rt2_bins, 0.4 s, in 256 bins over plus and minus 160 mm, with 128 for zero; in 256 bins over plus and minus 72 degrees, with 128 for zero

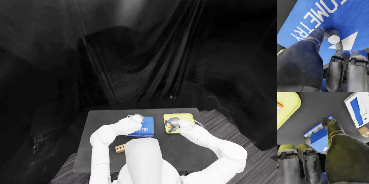R 472 -237 137, 2 16 -99, -100 -9 -3, 46, tips -49 -69 201, -47 -124 200, -22 -77 99, -3 -78 93, 16 -85 82. L 554 8 90, 1 11 -99, 100 -10 0, 20, tips -47 77 196, -47 105 194, -28 75 100, -8 77 94, 9 86 86. Camera -46 25 1231, 66 -2 -75, -7 -100 -3

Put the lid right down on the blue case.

0 128 128 128 128 128 128 126 128 128 128 128 128 128 128 128 128 128 128 128 128 128 128 129 128 120 128 128 128 255 128 128 128 128 128 128 128 128 128 128 128 128 128 128 128
